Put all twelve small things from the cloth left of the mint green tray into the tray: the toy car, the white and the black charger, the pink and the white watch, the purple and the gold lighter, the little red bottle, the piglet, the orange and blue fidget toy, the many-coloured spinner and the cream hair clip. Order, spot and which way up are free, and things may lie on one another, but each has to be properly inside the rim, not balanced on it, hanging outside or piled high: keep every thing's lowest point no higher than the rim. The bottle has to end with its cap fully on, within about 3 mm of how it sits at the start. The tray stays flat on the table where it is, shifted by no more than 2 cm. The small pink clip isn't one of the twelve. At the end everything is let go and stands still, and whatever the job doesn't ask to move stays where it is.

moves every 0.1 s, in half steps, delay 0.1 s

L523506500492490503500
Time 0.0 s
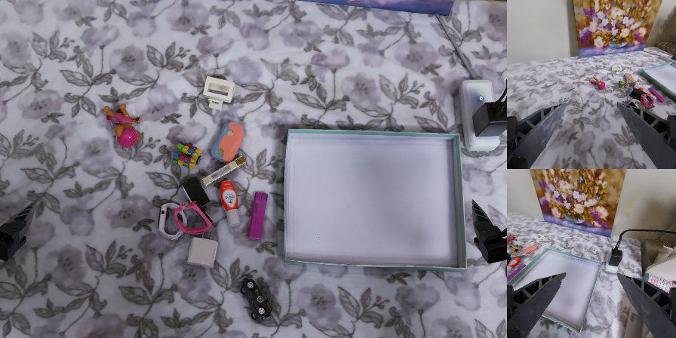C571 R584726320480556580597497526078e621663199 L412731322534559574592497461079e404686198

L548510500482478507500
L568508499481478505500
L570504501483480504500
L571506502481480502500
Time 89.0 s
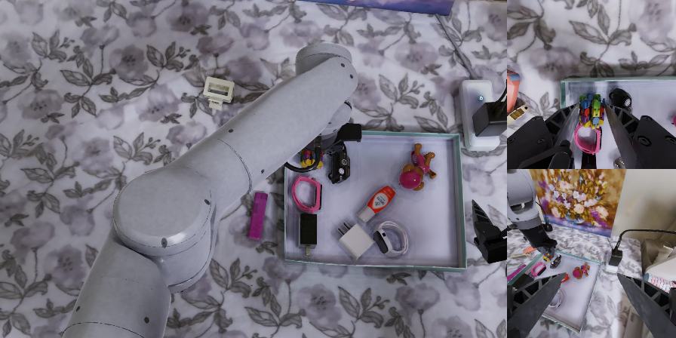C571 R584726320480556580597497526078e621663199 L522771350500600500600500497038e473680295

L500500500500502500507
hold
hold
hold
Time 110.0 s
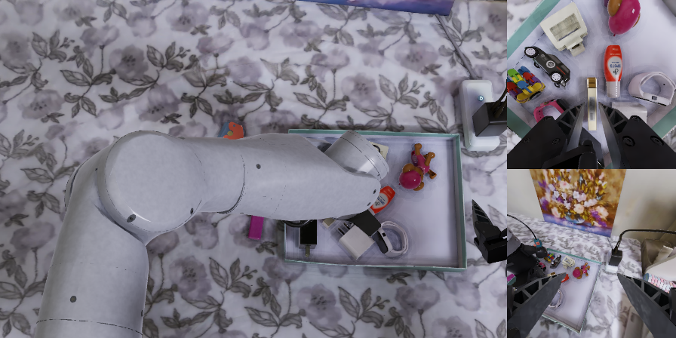C571 R584726320480556580597497526078e621663199 L533772325510599509568500427021e466660301

L481418521502492499535
L462448533502488499535
L448480534500486500522
L449492536500488500505
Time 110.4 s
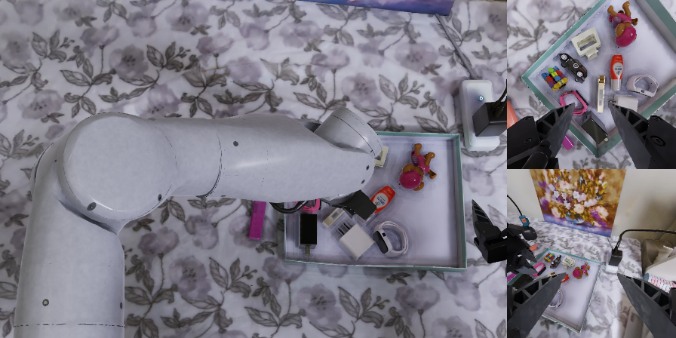C571 R584726320480556580597497526078e621663199 L528759329509599510573500431054e460652302

L446500535500488500500
L445500536500488500500e459506497
L445502536500486500500e460506498
L448502534500486500500
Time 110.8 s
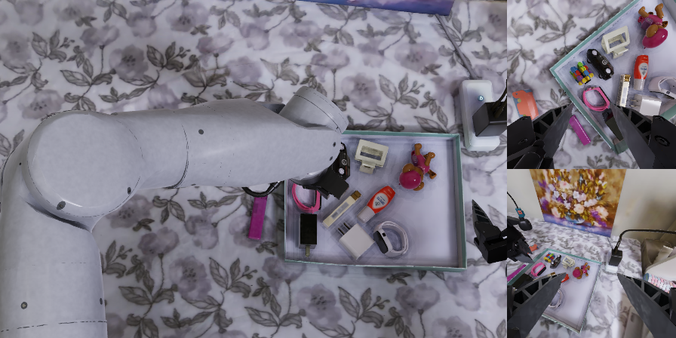C571 R584726320480556580597497526078e621663199 L517759336508599511578500437056e453652302

L446502535500486500500
L445502536500486500500
L445502536500488500500
L446502535500488500500
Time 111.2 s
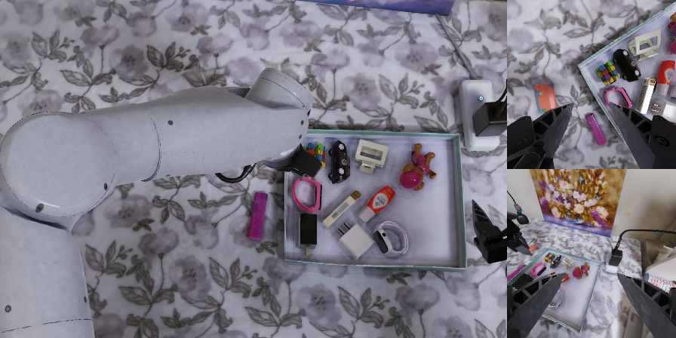C571 R584726320480556580597497526078e621663199 L507760343508599512584500445056e447652301

L445506534500486500500
L445508534500486500500
L450512530498488501500
L459514525500490500500
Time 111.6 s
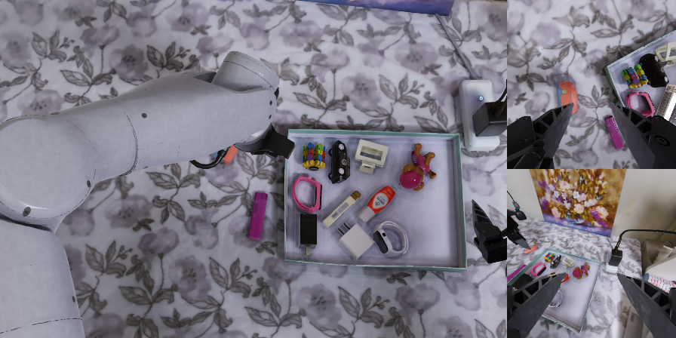C571 R584726320480556580597497526078e621663199 L496761350507599512588500453056e443653300

L467514519500492500500
L479508512
L485506510500496500500
L485508510
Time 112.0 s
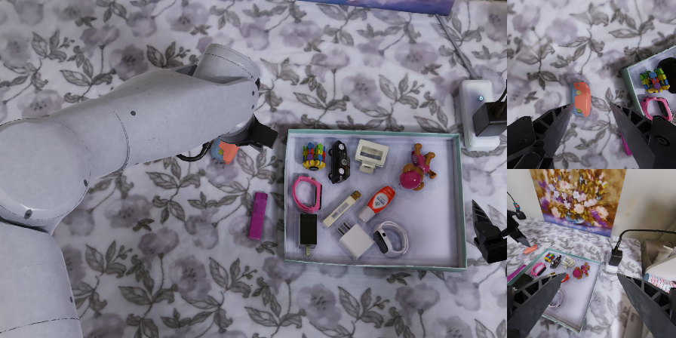C571 R584726320480556580597497526078e621663199 L491763354506599513590500457056e441655300

L482510509498496501500
L485508507e507496502
L491506505500496500500e507492502
L491502507
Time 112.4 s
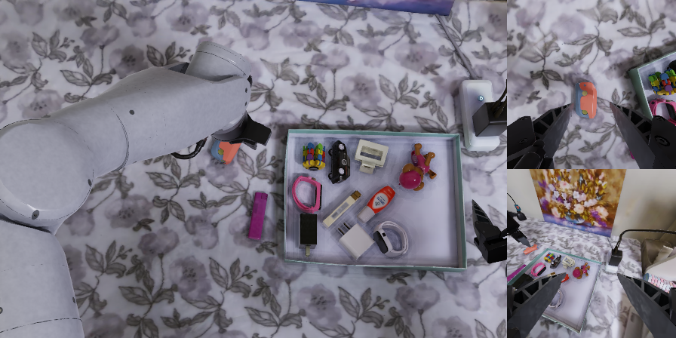C571 R584726320480556580597497526078e621663199 L488765355506599512591500459056e442656300

L491502507
L491502507500498500500
L491504502
L494502499
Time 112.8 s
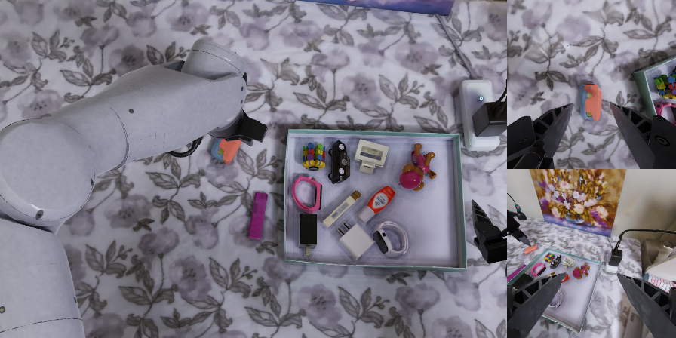C571 R584726320480556580597497526078e621663199 L487766357506599513592500460056e442656300

hold
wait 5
L500518500
L500534503
L502540499
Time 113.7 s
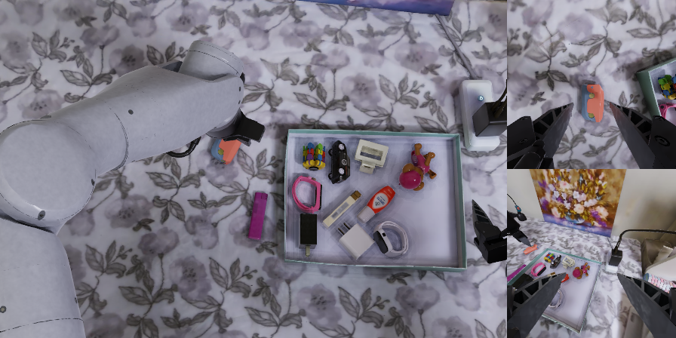C571 R584726320480556580597497526078e621663199 L486768357506599513592500461056e442657300

L502532499
L503524498
L502520499
L503512500500498500460
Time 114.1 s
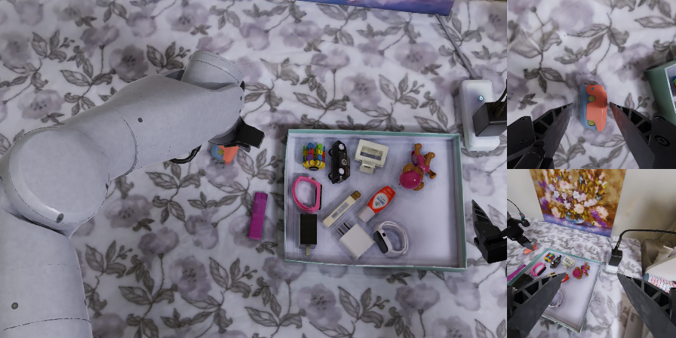C571 R584726320480556580597497526078e621663199 L486774357506599513592500461056e445661300

L503506500500498500460
L504502499500500500460
L504500499500500500460
L504500499500500500460
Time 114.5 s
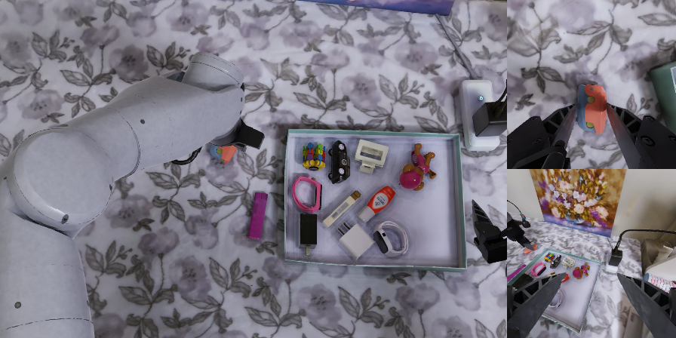C571 R584726320480556580597497526078e621663199 L486775357505599513592500461041e445662300

L504500499500500500460
L504470499
L502438499
L511418501
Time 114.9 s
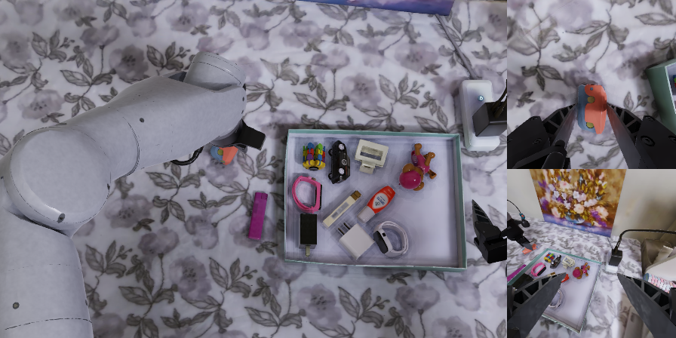C571 R584726320480556580597497526078e621663199 L486772356505599512592500461041e444660300

L523418497
L520450497
L507480502
hold
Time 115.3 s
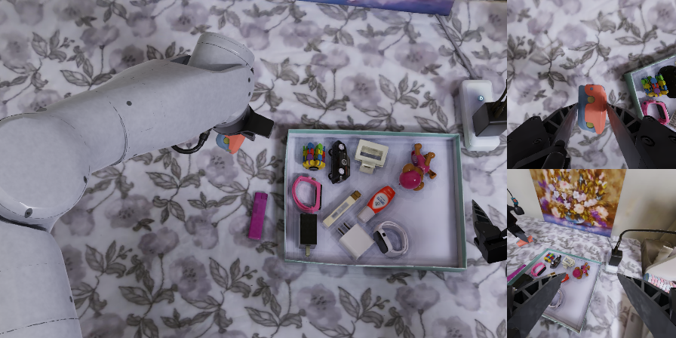C571 R584726320480556580597497526078e621663199 L489760356505599513592500461041e442652300

hold
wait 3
L524500488500512500490
L548500477500522500490
L563500470500526500490
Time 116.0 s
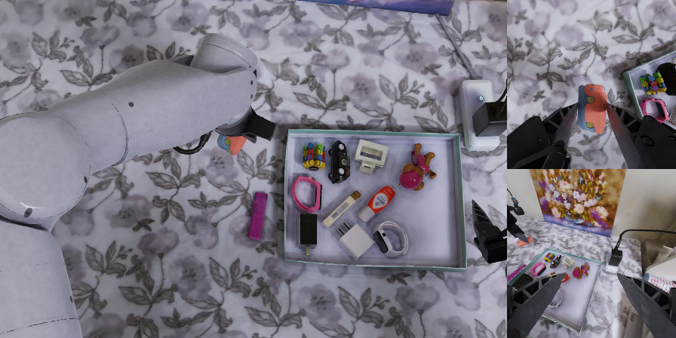C571 R584726320480556580597497526078e621663199 L491759354506599512590500457041e443652300

L562500471502526499490
L562500471502528499490
L562500471500528500490
L562500471499526498490
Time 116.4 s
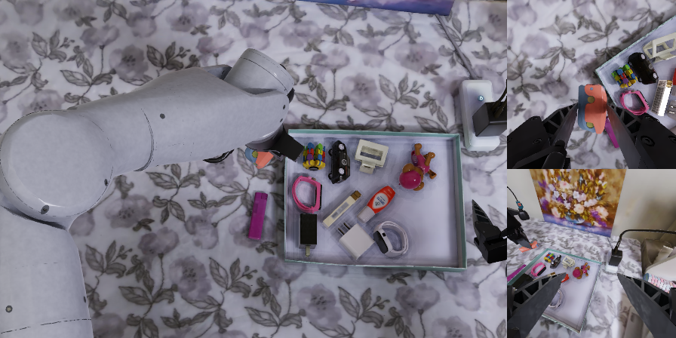C571 R584726320480556580597497526078e621663199 L503760349508599512580501440041e448651301

L562500471499526498490
L560502470500526500490
L563502470500526500490e548492503
L563502470500526500490e551490500
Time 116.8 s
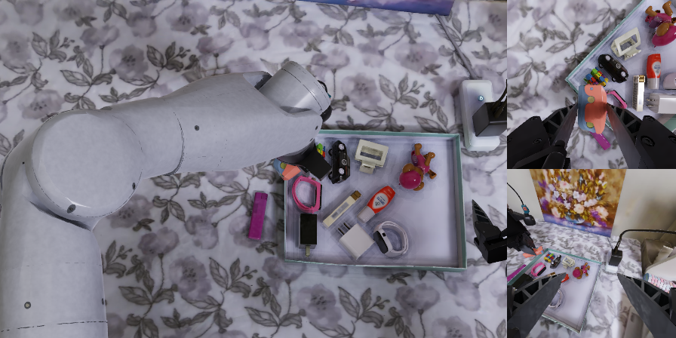C571 R584726320480556580597497526078e621663199 L516760343511599509568500426041e455651302

L557500478501528502490
L557500475501526502490
L557502475501526502490
L560502470500526500490
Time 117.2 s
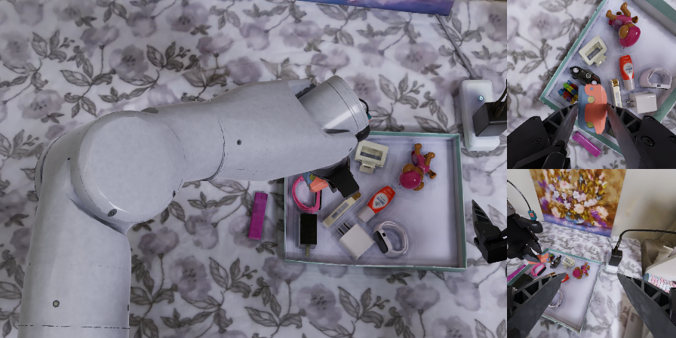C571 R584726320480556580597497526078e621663199 L527759337511599507552500415041e464650302

L559502471500526500490
L538502483500516500490e539490492
L530508486500512500490e538494493
L528512490503516500490
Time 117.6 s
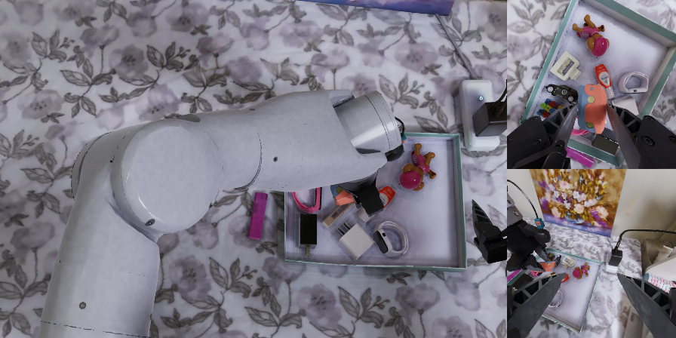C571 R584726320480556580597497526078e621663199 L537760332513599505539500408041e473650301

L533514487502516499490
L518512491500510500490
L506516498
L503520500
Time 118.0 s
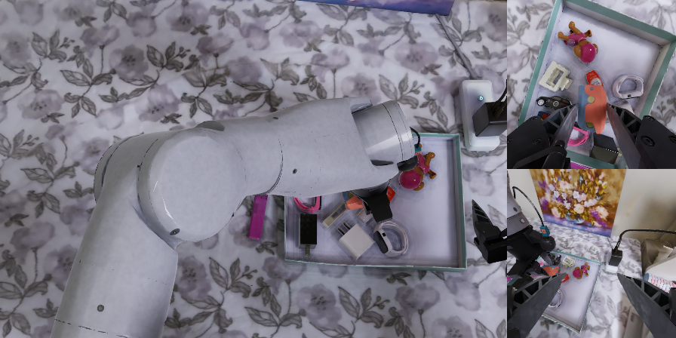C571 R584726320480556580597497526078e621663199 L542762330513599505531500405041e477652300

L503522498
L503518498
L502516499
L502514499
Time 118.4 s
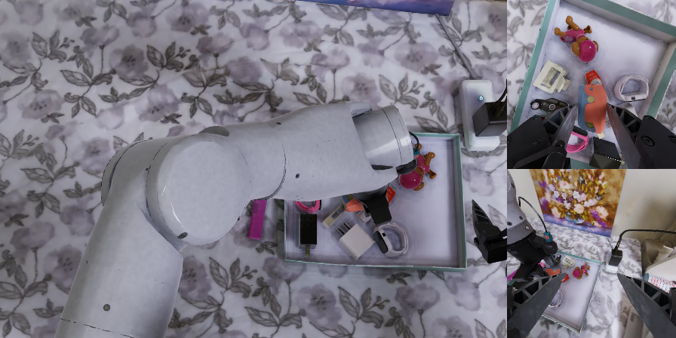C571 R584726320480556580597497526078e621663199 L542766330513599505531500405041e479654299

L502514499
L503514500
L503510500
L502506499500502500514
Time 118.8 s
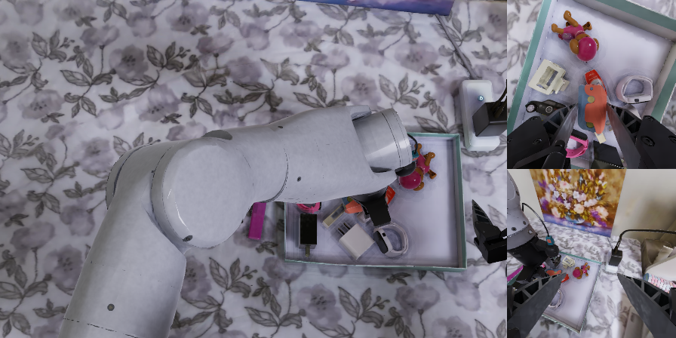C571 R584726320480556580597497526078e621663199 L542768330513599505531500405041e479656299

L500504500500502500510
L500502500500500500508
hold
hold
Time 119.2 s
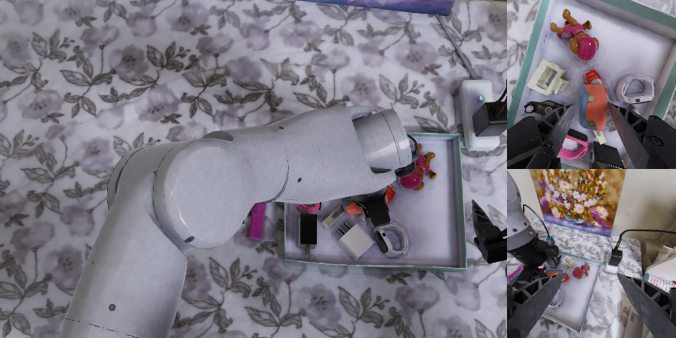C571 R584726320480556580597497526078e621663199 L542768330513599504530500405050e479656299

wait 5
L497468500500492500500
L494438499500484500500
L478442502502476499484
L460466498502470499484
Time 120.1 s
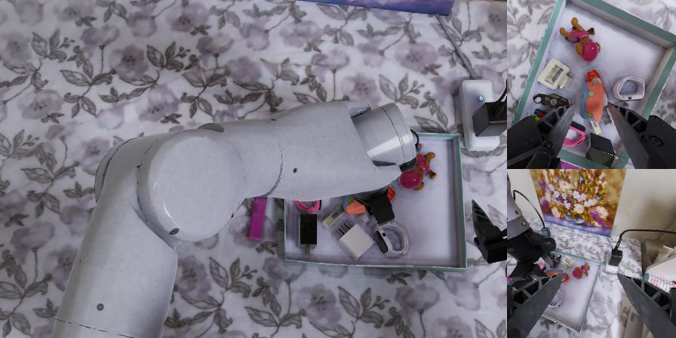C571 R584726320480556580597497526078e621663199 L540760330513599506541501409044e475651300

L448488493500466500491
L448496493499466498500
L447500491497468500500
L447500494500466500500
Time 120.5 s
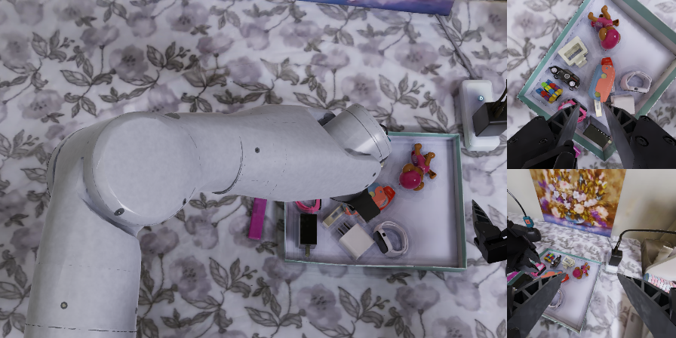C571 R584726320480556580597497526078e621663199 L531759329511599509561500420035e466648302

L447502494500466500500
L444502494498468501500
L442502495500466500500
L444502494500466500500
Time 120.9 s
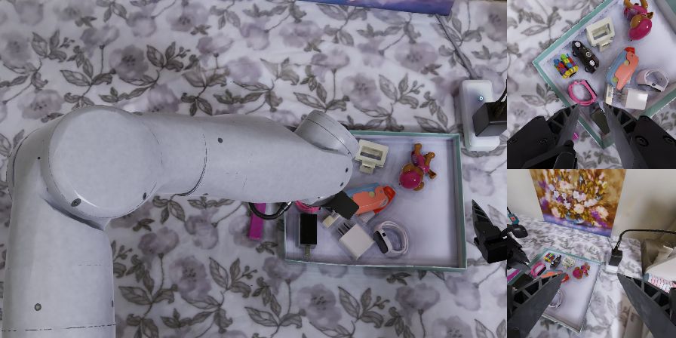C571 R584726320480556580597497526078e621663199 L519760328509599512581500441035e456646302

L443504492498468501500
L445504495500466500500
L449504494500468500500e449512494
L457504494498474501500e454516493
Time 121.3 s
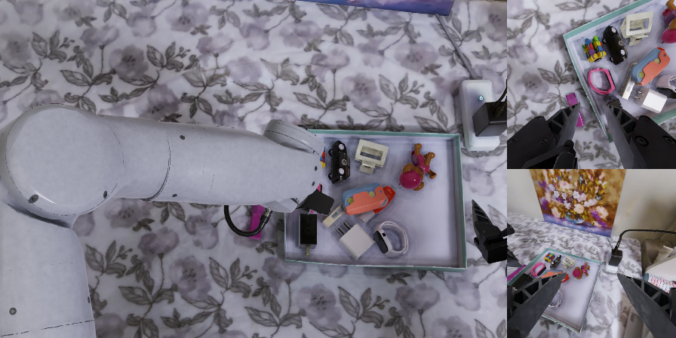C571 R584726320480556580597497526078e621663199 L509761327505599514592500460035e449646301

L470504491499480498500
L485502494499490498500
L486502496499492498500
L482502497500488500500
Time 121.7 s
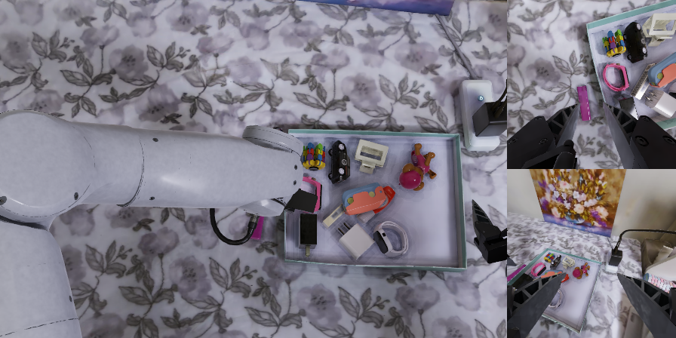C571 R584726320480556580597497526078e621663199 L504761326504599514596500472035e442648300

L481504495500488500500
L486504496498492501500e481516495
L486504496498492501500e479518496
L492502496499492498500
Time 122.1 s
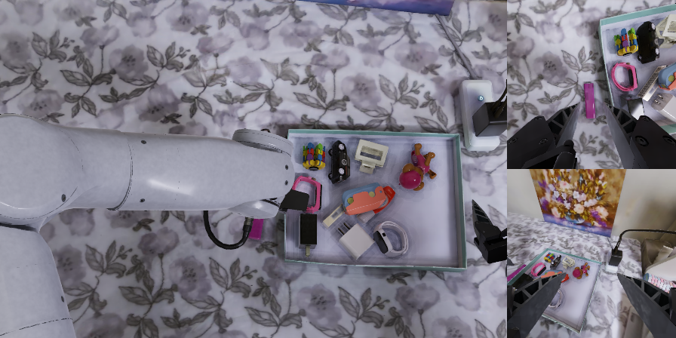C571 R584726320480556580597497526078e621663199 L500762325502599514598501479035e439649300

L489500499500494500500
L490500497500494500500
L496500498
hold
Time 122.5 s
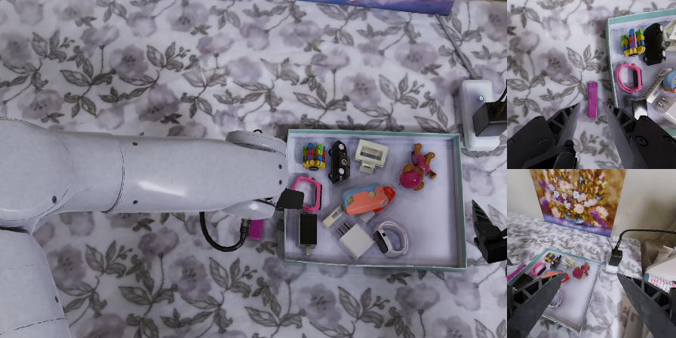C571 R584726320480556580597497526078e621663199 L499762325502599514599500483035e437651299

Le493506498
Le493506498
hold
hold
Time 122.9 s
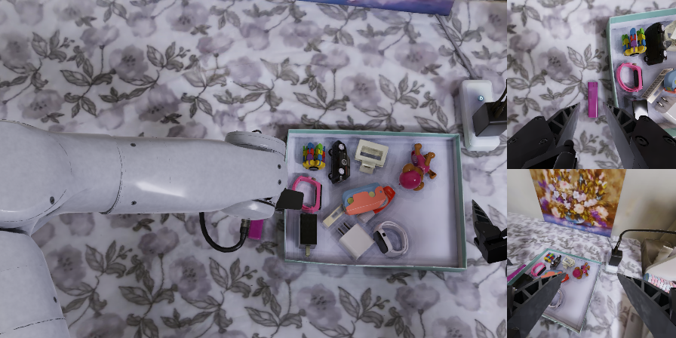C571 R584726320480556580597497526078e621663199 L499763325502599514599500484035e437652299

hold
L500518500
L502540499
L500546497
L500542497
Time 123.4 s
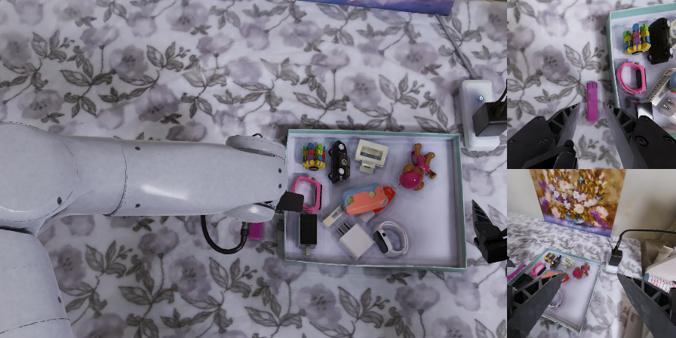C571 R584726320480556580597497526078e621663199 L499767325502599514599500483035e438654299

L500532500e500530497
L499528498e498528497
L499522498
L500518500
